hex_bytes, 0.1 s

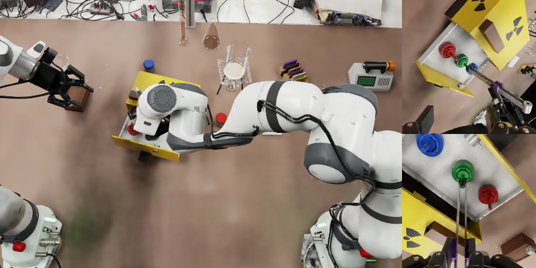R -174 965 567, -28 86 43, -86 -2 -51, 22. L -362 912 575, 75 64 -15, 61 -59 53, 65. Camera 1184, 2 90 44, 100 -2 0

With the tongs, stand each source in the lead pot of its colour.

8038037FF800800800FFF80080080080080080044E
